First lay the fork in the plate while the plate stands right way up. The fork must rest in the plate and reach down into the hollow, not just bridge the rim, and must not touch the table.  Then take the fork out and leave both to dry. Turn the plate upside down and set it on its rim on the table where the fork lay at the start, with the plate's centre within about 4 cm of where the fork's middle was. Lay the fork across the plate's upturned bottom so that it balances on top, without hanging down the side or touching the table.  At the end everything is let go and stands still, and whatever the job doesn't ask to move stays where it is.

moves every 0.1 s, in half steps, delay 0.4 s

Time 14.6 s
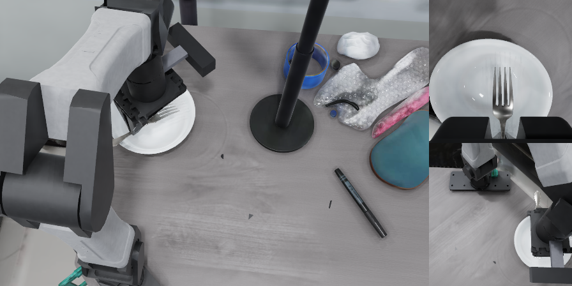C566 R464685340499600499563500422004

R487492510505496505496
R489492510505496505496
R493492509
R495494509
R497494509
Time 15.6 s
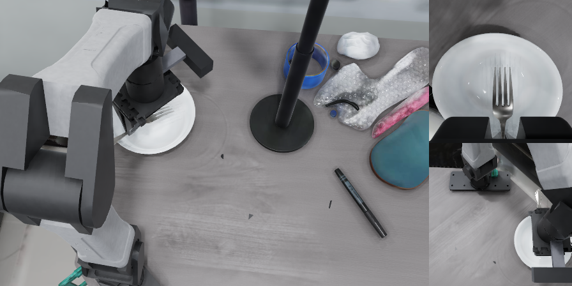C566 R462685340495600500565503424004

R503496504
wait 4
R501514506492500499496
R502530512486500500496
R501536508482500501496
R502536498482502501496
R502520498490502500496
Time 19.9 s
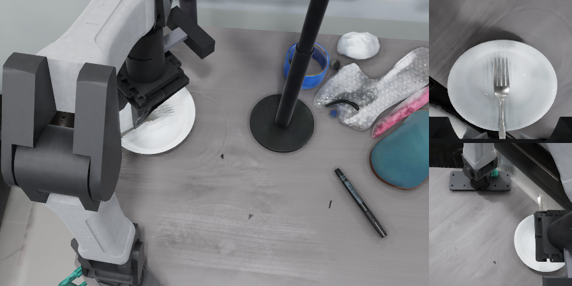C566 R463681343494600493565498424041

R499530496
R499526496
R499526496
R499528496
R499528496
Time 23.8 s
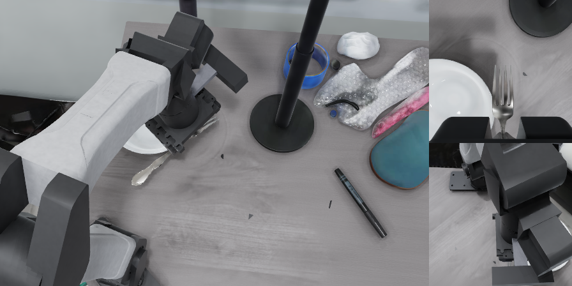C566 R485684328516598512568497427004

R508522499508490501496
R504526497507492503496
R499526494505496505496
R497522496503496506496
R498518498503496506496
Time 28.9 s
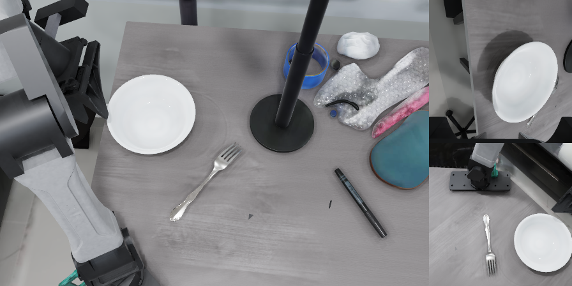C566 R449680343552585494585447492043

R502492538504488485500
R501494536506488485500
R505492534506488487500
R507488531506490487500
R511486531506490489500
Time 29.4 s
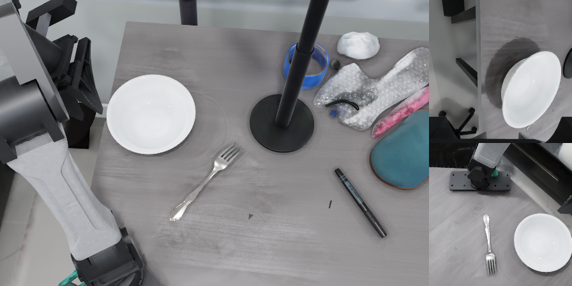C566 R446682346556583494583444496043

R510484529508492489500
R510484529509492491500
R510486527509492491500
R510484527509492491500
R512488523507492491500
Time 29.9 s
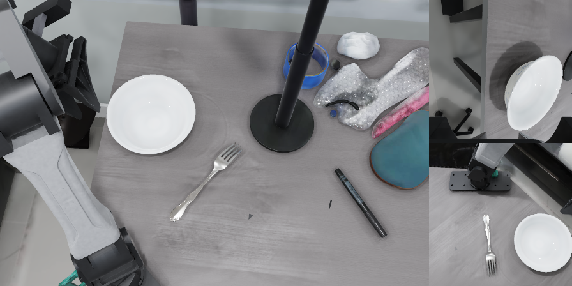C566 R445683347557582494582443498043

R508492515503494493500
R507496507499496496500
R505498503
hold
hold
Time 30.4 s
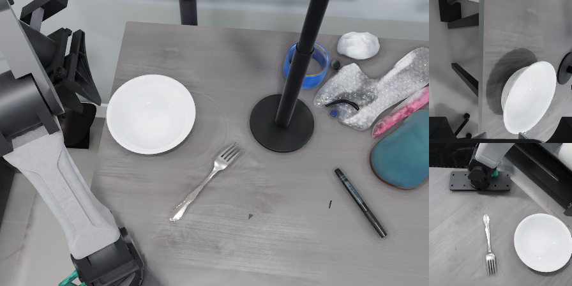C566 R446681350560580498580440498043

hold
hold
R514518498
R526532496
R533542491
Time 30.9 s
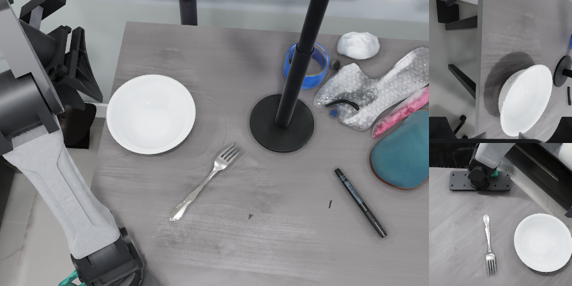C566 R447681350561579499579439500043

R534528485
R532520487497500496493
R529520490500500498493
R528520488
R528514488
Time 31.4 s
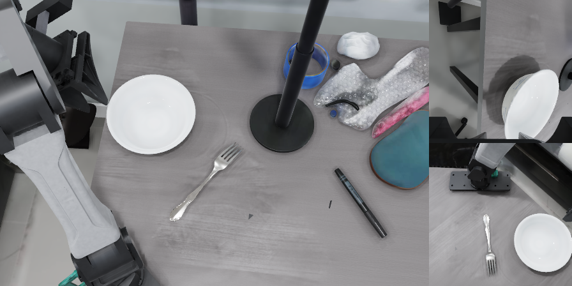C566 R449686351560580499580440500043

R525512490
R523512490
R523512490
R523510488
R521506489
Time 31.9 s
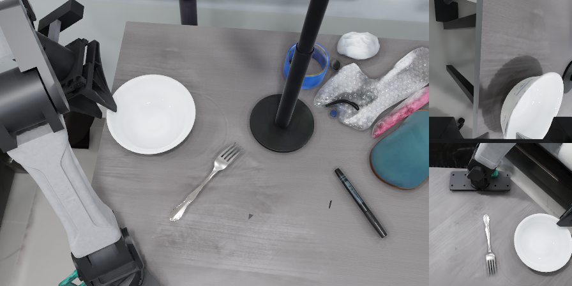C566 R452690350561579499579439501036

R517502489
R513498492
R511498492
R511498492
R509496493
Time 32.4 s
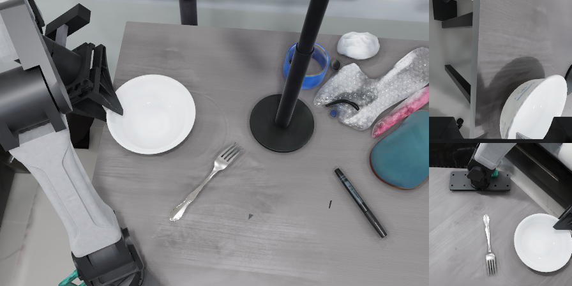C566 R454692350561579499579439501036

R504494497
R500494500
hold
hold
hold
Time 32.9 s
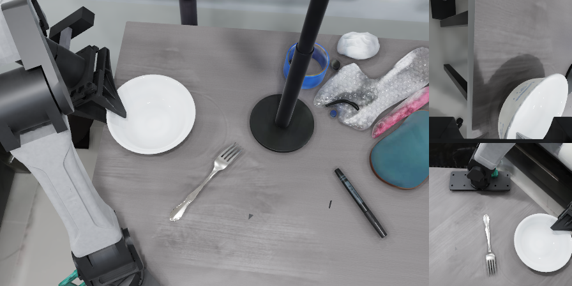C566 R455692349561579498579439501036

hold
R500500500500500500464
R500500500500500500464
R500500500500500500480
hold
hold
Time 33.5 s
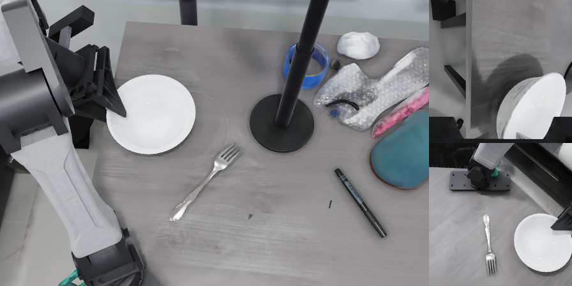C566 R455692349561579499579439500021

hold
R507470495503504504497
R515442492507506507497
R530434485519512517497
R540444484530516524497
R547458475531518528497
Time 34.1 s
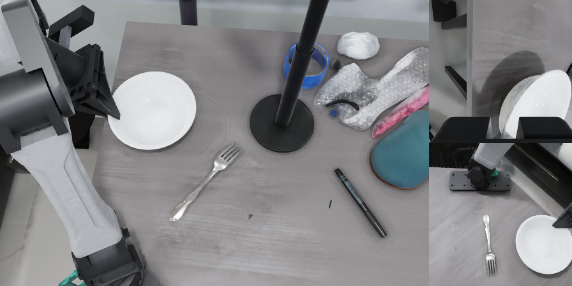C566 R455692349560580499580440500003

R546468471527516528497
R542472473525514529497
R541472476527514530497
R539470476527514530497
R538470474527512532497
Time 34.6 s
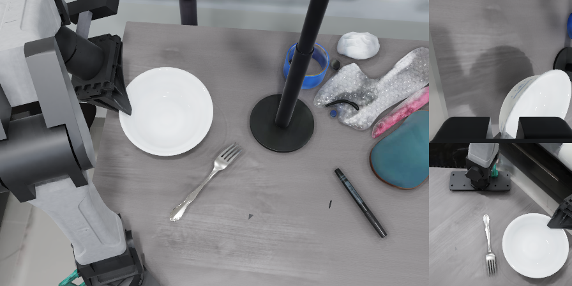C566 R465679344547588510587457474003

R537470478529510532497
R535472478529510534497
R531472481529508534497
R530472483531506534497
R528472486533506533497
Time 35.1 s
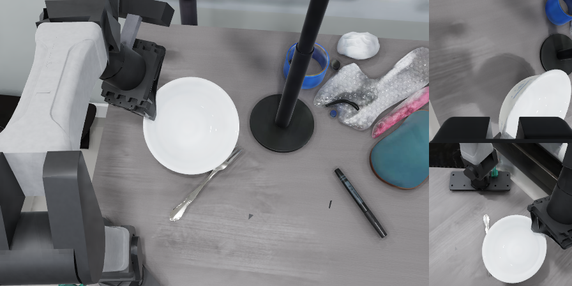C566 R476672339534591523587480454003

R528470488534504535497
R527468492536504535497
R526466496540502534497
R524462496542500534497
R526458498544500534497
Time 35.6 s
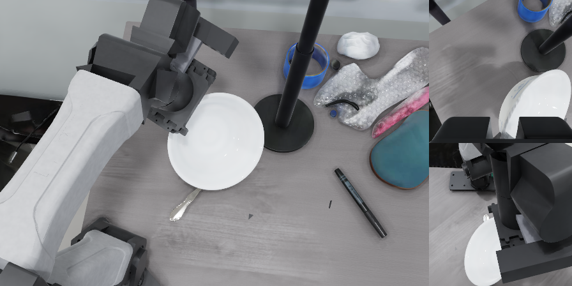C566 R487665332523589539578507438003

R527454502546500534497
R536450509549502531497
R542446510553502526497
R544444509552504524497
R546446507552504524497
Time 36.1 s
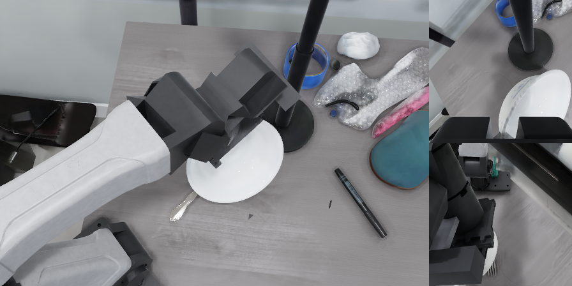C566 R496661326511583554562537431003

R550448507554506524497
R555454504554510522497
R557456503554510522497
R559460501554512522497
R562466499554514520497
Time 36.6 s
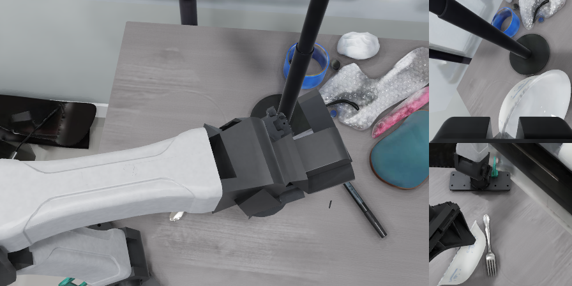C566 R505657321503569572541565436003

R564472496552516520497
R566478494552518520497
R566486492552518520497
R565490490550520521497
R554484496540514512497
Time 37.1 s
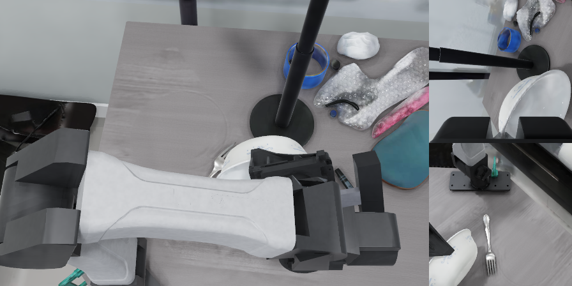C566 R515657317503550587519585451003

R544488499533512505497
R540492500529510502497
R536500499527508504497
R530504499523508507497
R528502500521506503497
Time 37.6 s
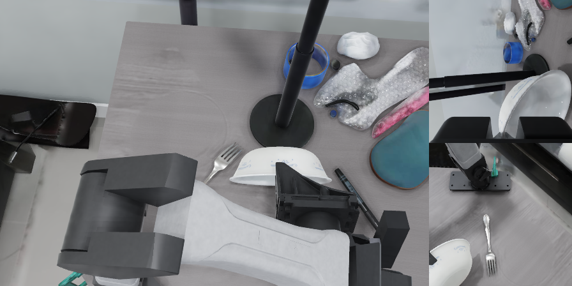C566 R523660315507533594500594467003

R524498500521508503497
R520502501521506507497
R520502501521506507497
R518504501519506507497
R516498502519506505497
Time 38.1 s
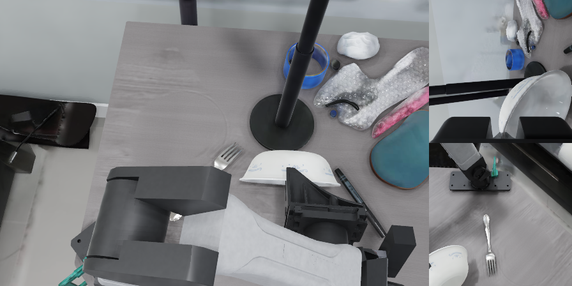C566 R526663313510527596498596473003

R514496502515506506497
R513496504515504504497
R511494504513504506497
R509494503513504506497
R509494503513504506497
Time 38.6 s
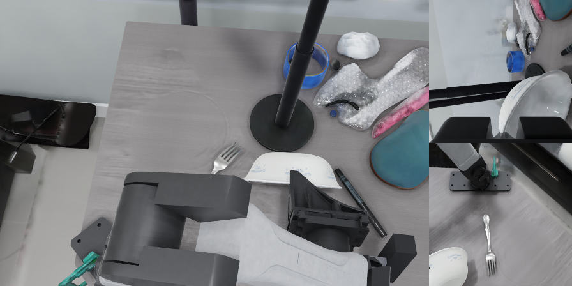C566 R528664313511524596496597476003

R507494503513504506497
R507494503509502503497
R504496501506502501497
hold
hold
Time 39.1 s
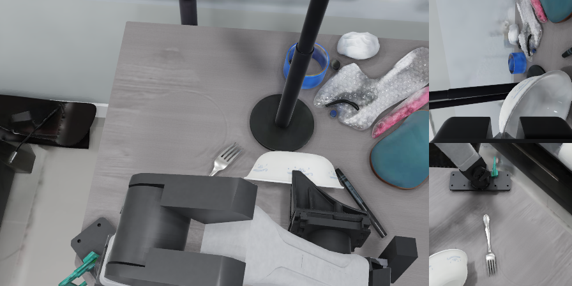C566 R529664313512520597495598480003

hold
hold
hold
R496516474496500501497
R490530451492500503497
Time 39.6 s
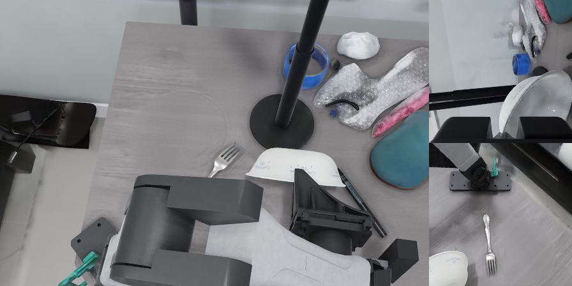C566 R529663313513518598494598483003

R496546436484498490514
R502552433474492474508
R497556442466486473523
R488558449465484483511
R485558458464484491527
R488560461463486496517
